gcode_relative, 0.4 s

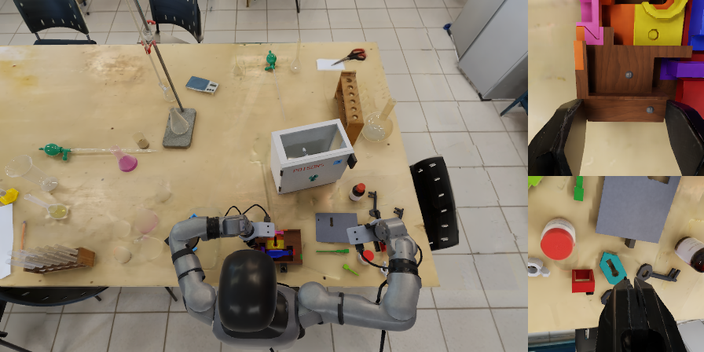R 221 -347 166, 26 -2 -97, 95 21 25, 2. L 229 16 36, 0 -26 -96, -100 -1 0, 53. Camera -12 -25 1024, 44 1 -90, 0 -100 -1

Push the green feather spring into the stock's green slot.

T1 G91 G1 X0.0 Y0.0 Z0.0 A0.0 B0.0 C0.0 S0.9
T2 G91 G1 X28.2 Y13.0 Z1.0 A-0.4 B0.6 C-5.7 S40.2
